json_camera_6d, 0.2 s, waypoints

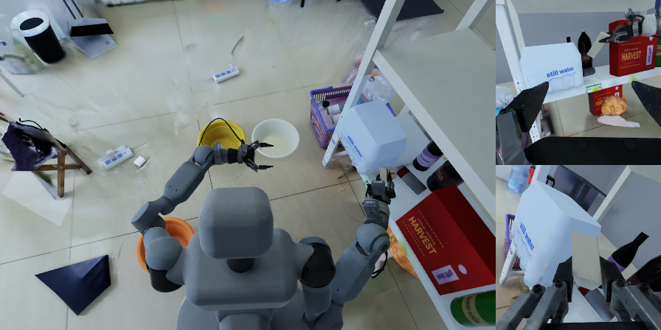R 527 31 1149, 41 -71 57, 79 -4 -61, 28. L 106 -38 1264, 99 0 -14, -6 91 -41, 95. Camera 1618, -1 -50 -86
{"right": {"position": [0.527, 0.031, 1.149], "rotation": [-0.453, -0.702, -0.550, 0.794, -0.036, -0.607], "gripper": 0.028}, "left": {"position": [0.106, -0.038, 1.264], "rotation": [-0.127, -0.418, -0.900, -0.059, 0.909, -0.414], "gripper": 0.095}}

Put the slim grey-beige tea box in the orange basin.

{"right": {"position": [0.474, 0.045, 1.178], "rotation": [-0.405, -0.701, -0.587, 0.887, -0.145, -0.439], "gripper": 0.000}, "left": {"position": [0.136, -0.003, 1.295], "rotation": [-0.047, -0.334, -0.941, 0.010, 0.942, -0.335], "gripper": 0.087}}
